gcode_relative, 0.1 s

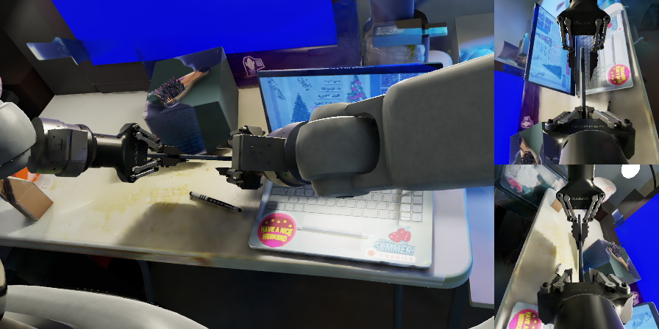R 407 74 204, 41 77 -49, 79 -3 61, 31. L 408 141 205, 54 -43 -73, -79 4 -61, 8. Camera -9 -215 690, 60 35 -72, 23 -94 -27

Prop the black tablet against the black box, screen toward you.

T1 G91 G1 X-7.8 Y-15.3 Z9.0 A0.0 B0.0 C0.0 S32.2
T2 G91 G1 X0.0 Y0.0 Z0.0 A0.0 B0.0 C0.0 S0.0
